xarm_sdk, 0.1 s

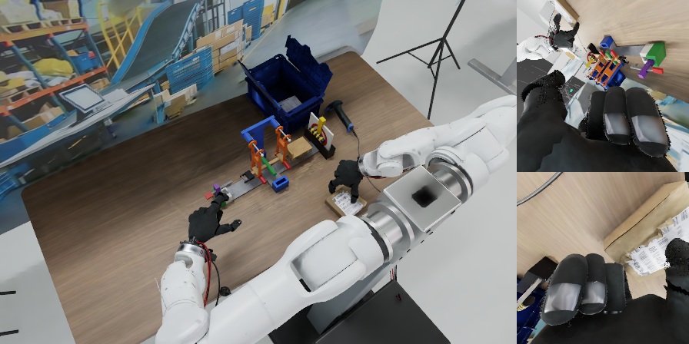R 220 -177 30, -41 17 -90, -90 -21 37, 67, tips -39 -102 194, -31 -189 195, -19 -128 102, 4 -122 105, 16 -120 95. L 317 253 216, -13 -94 -33, 98 -17 8, 64, tips -37 96 196, -36 178 201, -21 118 118, -1 114 120, 10 115 110. Camera -109 453 1187, 43 -31 -85, -58 -81 0
right.set_servo_cartesian([219.8, -176.8, 30.5, 157.5, 13.9, -82.3])
right.set_gripper_position(609)
right.move_thumb(-38.7, -102.1, 193.9)
right.move_index(-31.4, -189.5, 195.0)
right.move_middle(-18.9, -127.6, 102.1)
right.move_ring(4.1, -121.5, 104.9)
right.move_little(16.3, -120.1, 94.8)
left.set_servo_cartesian([317.3, 252.9, 216.4, 165.7, 70.2, 67.0])
left.set_gripper_position(579)
left.move_thumb(-36.9, 96.1, 196.4)
left.move_index(-35.7, 178.2, 201.3)
left.move_middle(-20.7, 118.3, 118.5)
left.move_ring(-1.5, 113.7, 120.0)
left.move_little(9.8, 114.9, 110.1)

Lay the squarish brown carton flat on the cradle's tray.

right.set_servo_cartesian([189.9, -178.5, 30.5, 157.2, 14.1, -82.2])
right.set_gripper_position(628)
right.move_thumb(-38.4, -102.2, 193.9)
right.move_index(-31.3, -189.3, 195.0)
left.set_servo_cartesian([317.3, 252.9, 216.3, 165.7, 70.3, 67.0])
left.set_gripper_position(600)
left.move_thumb(-36.7, 96.2, 196.4)
left.move_index(-35.6, 178.1, 201.3)
left.move_ring(-1.4, 113.7, 120.1)
left.move_little(9.8, 114.9, 110.3)
